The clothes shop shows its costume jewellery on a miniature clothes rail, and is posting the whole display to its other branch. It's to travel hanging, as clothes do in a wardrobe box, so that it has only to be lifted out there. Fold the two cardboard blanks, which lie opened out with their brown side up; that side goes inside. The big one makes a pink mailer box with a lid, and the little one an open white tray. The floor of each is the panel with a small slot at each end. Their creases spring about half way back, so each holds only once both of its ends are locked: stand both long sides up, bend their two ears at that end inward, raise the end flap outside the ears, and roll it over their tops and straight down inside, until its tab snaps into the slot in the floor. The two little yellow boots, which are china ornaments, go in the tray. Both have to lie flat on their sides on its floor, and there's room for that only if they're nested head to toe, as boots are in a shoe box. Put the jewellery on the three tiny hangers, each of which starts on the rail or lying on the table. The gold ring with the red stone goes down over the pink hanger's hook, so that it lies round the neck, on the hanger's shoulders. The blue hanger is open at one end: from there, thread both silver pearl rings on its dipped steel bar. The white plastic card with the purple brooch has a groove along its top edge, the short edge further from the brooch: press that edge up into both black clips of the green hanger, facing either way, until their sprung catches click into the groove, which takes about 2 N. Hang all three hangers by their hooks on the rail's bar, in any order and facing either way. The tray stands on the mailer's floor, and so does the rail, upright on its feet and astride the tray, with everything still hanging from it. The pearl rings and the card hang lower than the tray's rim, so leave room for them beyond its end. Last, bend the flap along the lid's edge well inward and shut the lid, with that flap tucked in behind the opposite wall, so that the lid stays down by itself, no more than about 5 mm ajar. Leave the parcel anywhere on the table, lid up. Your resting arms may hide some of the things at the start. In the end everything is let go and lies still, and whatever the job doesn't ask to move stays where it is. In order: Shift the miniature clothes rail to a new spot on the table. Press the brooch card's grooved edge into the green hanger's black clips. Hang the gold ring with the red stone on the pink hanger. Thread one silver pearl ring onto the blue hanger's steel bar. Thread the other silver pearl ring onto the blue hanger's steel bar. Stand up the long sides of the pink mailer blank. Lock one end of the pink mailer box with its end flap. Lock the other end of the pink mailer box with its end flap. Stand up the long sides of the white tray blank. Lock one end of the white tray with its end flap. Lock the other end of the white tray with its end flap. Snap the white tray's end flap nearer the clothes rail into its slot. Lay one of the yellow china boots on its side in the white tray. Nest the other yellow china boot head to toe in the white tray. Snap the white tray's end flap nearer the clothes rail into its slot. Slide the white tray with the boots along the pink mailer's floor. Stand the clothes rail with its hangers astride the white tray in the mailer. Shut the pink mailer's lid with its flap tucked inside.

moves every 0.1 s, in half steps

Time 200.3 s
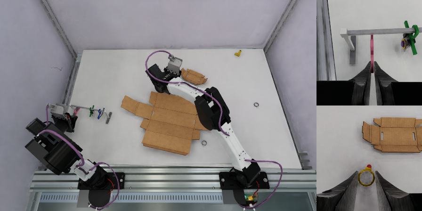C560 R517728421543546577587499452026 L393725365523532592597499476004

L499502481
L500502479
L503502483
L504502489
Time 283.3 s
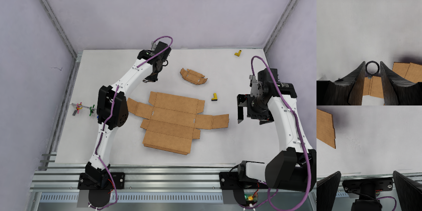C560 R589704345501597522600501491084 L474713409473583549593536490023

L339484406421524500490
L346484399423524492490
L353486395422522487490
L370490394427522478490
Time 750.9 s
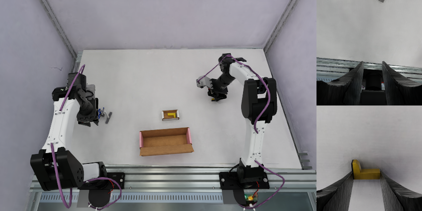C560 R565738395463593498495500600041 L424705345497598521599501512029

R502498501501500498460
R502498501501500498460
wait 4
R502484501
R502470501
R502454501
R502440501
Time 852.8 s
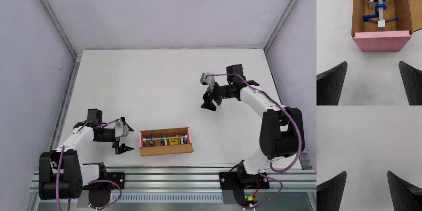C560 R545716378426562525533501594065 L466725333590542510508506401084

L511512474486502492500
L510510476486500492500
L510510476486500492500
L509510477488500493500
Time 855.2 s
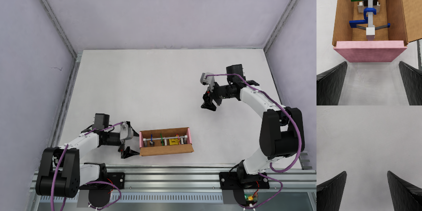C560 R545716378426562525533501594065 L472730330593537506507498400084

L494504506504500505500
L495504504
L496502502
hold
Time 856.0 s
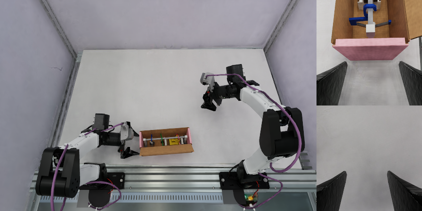C560 R545716378426562525533501594065 L472731330592539506507500400084

L501498503
L502496504
L502496504
L501496505
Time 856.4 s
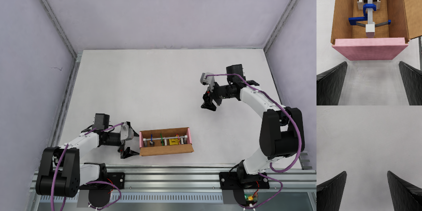C560 R545716378426562525533501594065 L472731330592539506507500400084

L500496504
L500498504
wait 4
L501500503
hold
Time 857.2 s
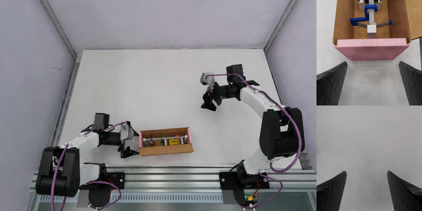C560 R545716378426562525533501594065 L472731330592539506507500400084

L500500504
L504498505
L508498507
L511498504
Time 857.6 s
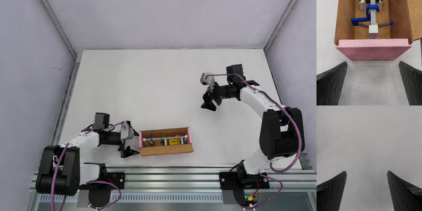C560 R545716378426562525533501594065 L472731331592539506507499400084

L511498504
L511500502
L509502501
L512504500
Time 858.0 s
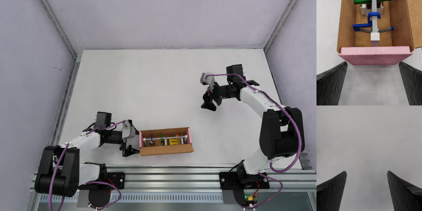C560 R545716378426562525533501594065 L474730332592538506506500400084

L514506496
L515508495
L515510495
L509510496
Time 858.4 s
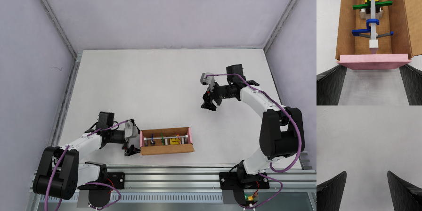C560 R545716378426562525533501594065 L476729332592538505506501400084

L503510495
L499512495
L497512494
L498512492
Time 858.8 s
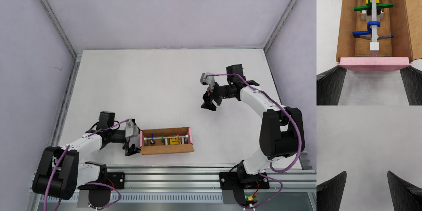C560 R545716378426562525533501594065 L477729332592538506507500400084

L496512491
L498510492
L499506495
hold
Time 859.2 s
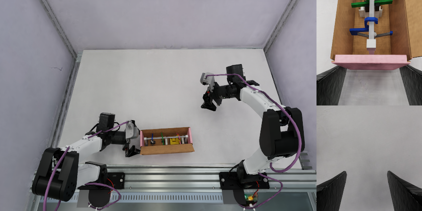C560 R545716378426562525533501594065 L477731332592539507507500400084

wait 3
L501500503
L500500504
L502500504
L507500504
L509498505
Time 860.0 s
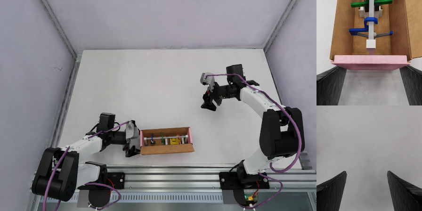C560 R545716378426562525533501594065 L477731332592539507507500400084

L509500505
L505502503497498501485
L502502504497498501485
L502504501497500501489
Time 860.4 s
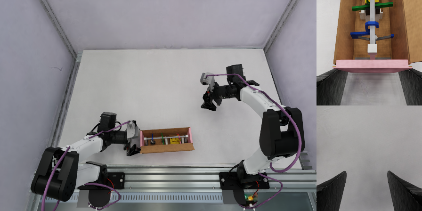C560 R545716378426562525533501594065 L478730332592539507507501400078

L500504500497500501493
L500504500497500501492
L500504500497500501492
hold
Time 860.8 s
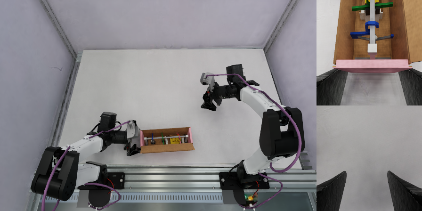C560 R545716378426562525533501594065 L478730332592538507507501400078

hold
hold
L498504499
hold
L498502499
L498502499
L497504498
L497504498
L498504499
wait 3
L501500510499504502490
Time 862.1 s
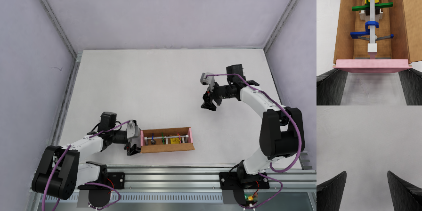C560 R545716378426562525533501594065 L478730332592538506507501400078

L504500521499508502490
L506498529499512502490
L508496535503516499490
L508498530503516499490
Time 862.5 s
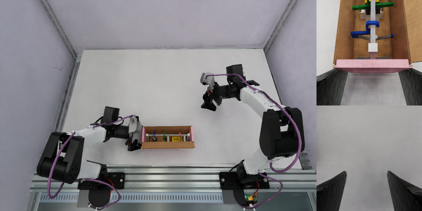C560 R545716378426562525533501594065 L480730336592538501501499400078

L506498529504518500490
L506498529504516500490
L506498529503516499490
L506498529503516499490
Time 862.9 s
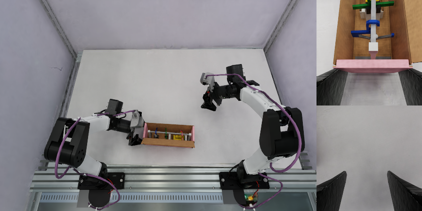C560 R545716378426562525533501594065 L481730341592539492492498400078

L507498532504518500490
L506498529504516500490
L505498526505514499490
L504498521505512499490
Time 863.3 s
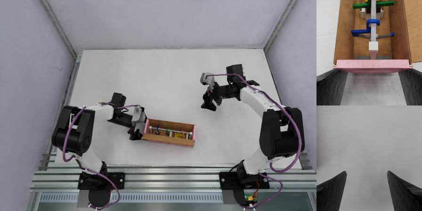C560 R545716378426562525533501594065 L483730346591539484484497401078

L505498519505512499490
L505498519505510499490
L507498520505510499490
L505498519507508500490
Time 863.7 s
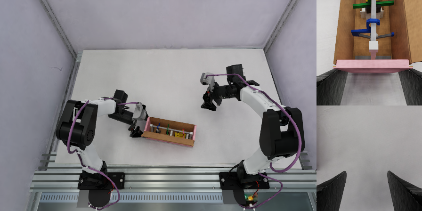C560 R545716378426562525533501594065 L483730348590538480480497402078

L503498515507506500490
L500500512507502500490
L499500509507502500490
L499500509505500499490
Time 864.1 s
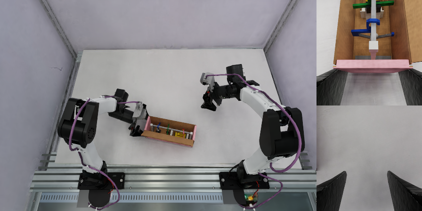C560 R545716378426562525533501594065 L484730349590539479478498402078

L499500509
L500500507
L501500505
L501500505
L501500505
L501500505
L501500505
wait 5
R500468500
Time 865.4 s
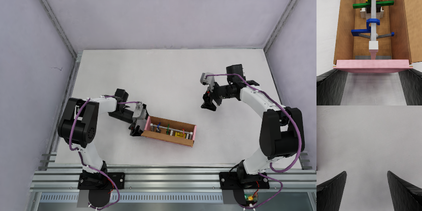C560 R545716378426562525533501594065 L484730349590539479478499403078

R500436500
R494410494501500498500
R489396487505498496500
R475408460510494492500
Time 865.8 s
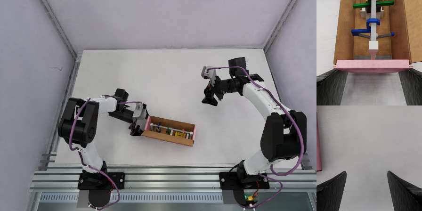C560 R544704379426561527533498594065 L484730350590539479478500403078

R465428438511490485500
R454446424513488482500
R455454423514490480500
R473474447509496484500
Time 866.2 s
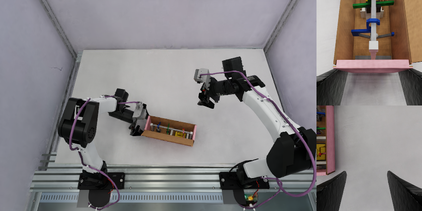C560 R536693369427563527524487596065 L484730350590539479478500403078

R478486446509498484500
R478492443511500485500
R482500452507500488500
R473492443514498492500
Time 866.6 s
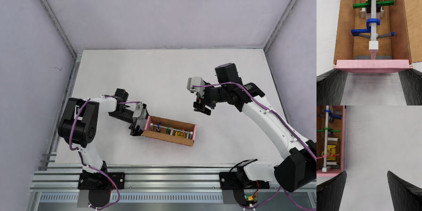C560 R531690360428564527518479596065 L484730350590539479478500403078

R474488445516500496500
R480498458515502495500
R472486453519502499496
R469480459523504500500
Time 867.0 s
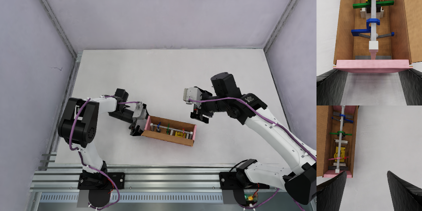C560 R527688351428564528514474595065 L484730350590539479478500403078

R476490470519506499500
R470482460519504507500
R474478462521506512500
R478486471516508512500
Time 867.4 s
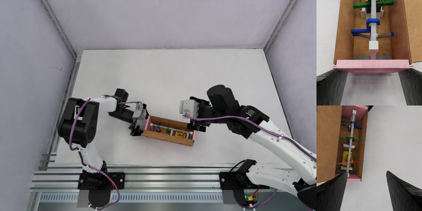C560 R522686340426560531510465593062 L484730350590539479478500403078

R470476460519504516500
R468472460521506519500
R474482473519508516500
R472480461516506521500
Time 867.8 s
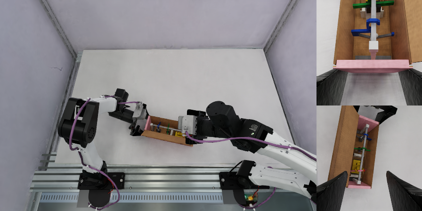C560 R518684330421553531508459591062 L484730350590539479478500403078

R472476461514510527500
R475482471511512525500
R471482458511508529500
R473478463509512533500
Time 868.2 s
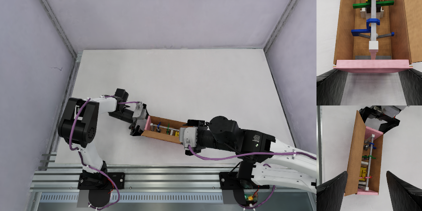C560 R515684322416545531509456589062 L484730350590539479478500403078

R475482471508512530500
R477492472506512529500
R480498491504516528500
R484504495502516524500
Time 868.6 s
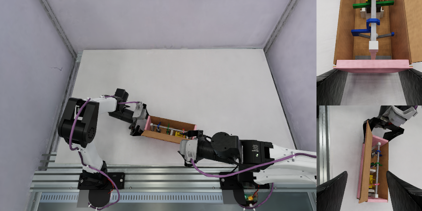C560 R512686314412537531512454588062 L484730350590539479478500403078

R487506502502512520500
R488500512502514517500
R490502513503512515500
R491504511502510513500
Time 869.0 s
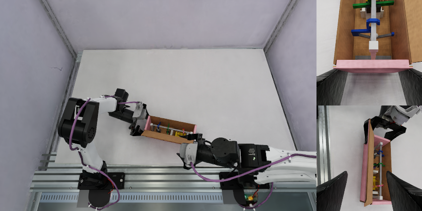C560 R512689314412534533515454587062 L484730350590539479478500403078

R492506509500508512500
R492504509500508512500
R492502509500508512500
R493502508501508510500
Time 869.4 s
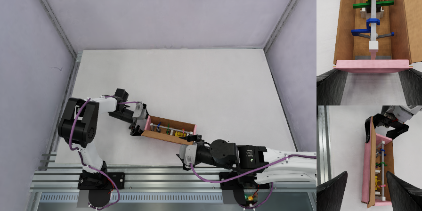C560 R512692314412533533516454587062 L484730350590539479478500403078

R493496508501508510500
R493492508501506510500
R493488508501506510500
R493490508501506510500
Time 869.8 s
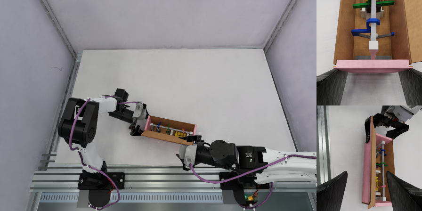C560 R511693314412533534516454587062 L484730350590539479478500403078

R495490509501506510500
R496492507499506509500
R496490507500506507500
R497490505501506505500
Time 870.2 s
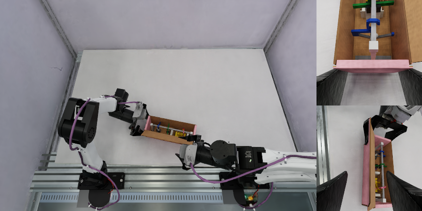C560 R511692315411531535518454587062 L484730350590539479478500403078

R498494503
hold
hold
R500506500
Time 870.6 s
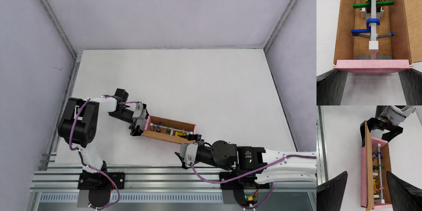C560 R511691316411528537522454586062 L484730350590539479478500403078

R501508498
R501506498
R501506498
hold
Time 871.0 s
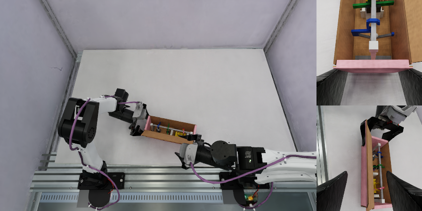C560 R511691316412528537522454586062 L484730350590539479478500403078

hold
R503506502493498500488
R508508507487498502488
R507508504487496502491
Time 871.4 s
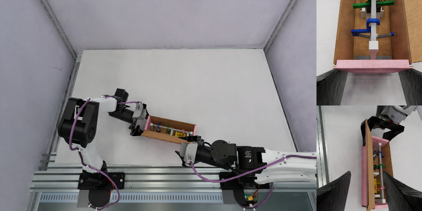C560 R511692316412529537522456587051 L484730350590539479478500403078

R510508506485496503489
R511510502482494503489
R511512502484494500492
R508512498487494499500
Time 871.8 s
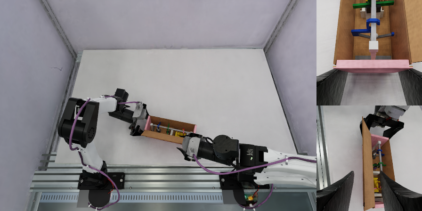C560 R512692318411529536524462589040 L484730350590539479478500403078

R502510492492494498500
R502508492495494497500
R503506495
R503506495
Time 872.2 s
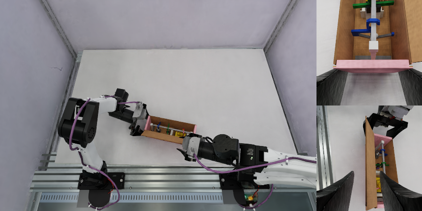C560 R512693317411530533522464591040 L484730350590539479478500403078

R504504498
hold
hold
R500496500
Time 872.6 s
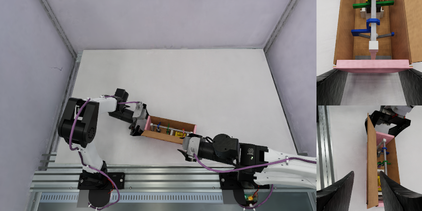C560 R513694317411531532520465591040 L484730350590539479478500403078

R499496502
R499494502
R499494502
R499496502
R499496502
R499494502
R500504504
R500512507
R499520509501500503493
R500524507501500503493
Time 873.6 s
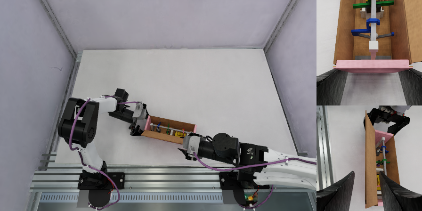C560 R513694318411532533521465591039 L484730350590539479478500403078

R498524503501498503494
R495514504502498504495
R494512506504498505500
R496514507504498505500
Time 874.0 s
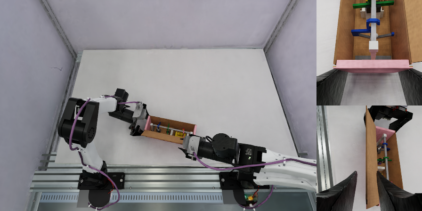C560 R514698319411532533522466591030 L484730350590539479478500403078

R495512504
R496508502
R496500500503496502500
R496500500
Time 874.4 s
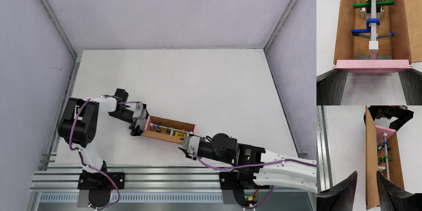C560 R514699319411532533522466592030 L484730350590539479478500403078

R496502500
R496502500
R497502501
hold
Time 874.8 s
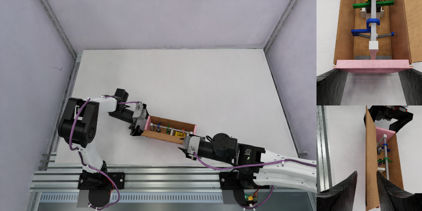C560 R513699319411531533521466591030 L484730350590539479478500403078

hold
hold
hold
R500502500500500500495
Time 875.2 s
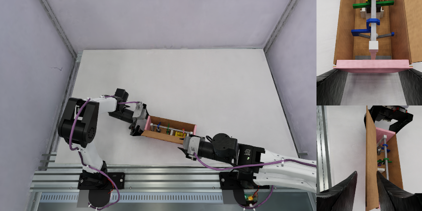C560 R513699319410530532521465591030 L484730350590539479478500403078

R500502500500500500495
R500502500500500500490
R500500500500500500490
R500498500499500502490
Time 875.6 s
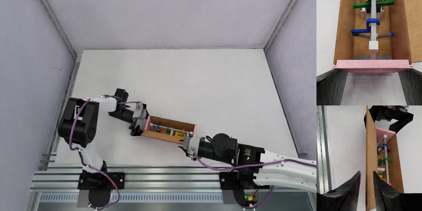C560 R513699319410530532521465591018 L484730350590539479478500403078

R500500500499500502491
R500500500500500500492
R500502500500500500493
R500500500500500500495
